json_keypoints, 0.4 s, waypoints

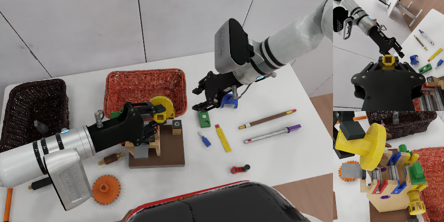R 373 -101 297, 15 51 -85, 96 -27 1, 41. L 309 13 378, 27 -94 -22, -50 6 -86, 24. Camera 112 38 792, 44 -10 -89, -21 -98 0
{"right": {"points": [354.6, -162.4, 398.2, 343.6, -93.0, 296.3, 402.1, -109.4, 297.0]}, "left": {"points": [276.6, 125.8, 404.4, 297.7, 14.5, 359.2, 319.6, 11.9, 396.9]}}

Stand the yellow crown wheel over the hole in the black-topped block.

{"right": {"points": [354.6, -162.3, 398.2, 343.7, -93.0, 296.3, 401.9, -109.2, 296.9]}, "left": {"points": [292.1, 165.9, 375.2, 315.9, 51.2, 347.6, 322.3, 49.7, 366.5]}}
